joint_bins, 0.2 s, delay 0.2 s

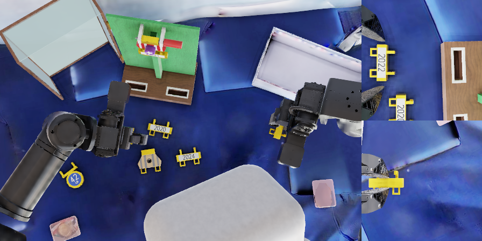R joints -47 -71 78 -120 35 -9 69, 296 -261 65, 1 1 -100, 45 89 1, 18. L joints -25 40 -43 -101 104 66 63, 346 162 6, 16 -7 -98, -35 -94 1, 82. Camera 151 33 1132, 18 -3 -98, -15 -99 0

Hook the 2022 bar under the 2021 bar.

128 128 128 128 128 128 128 15 129 129 128 126 126 127 127 155
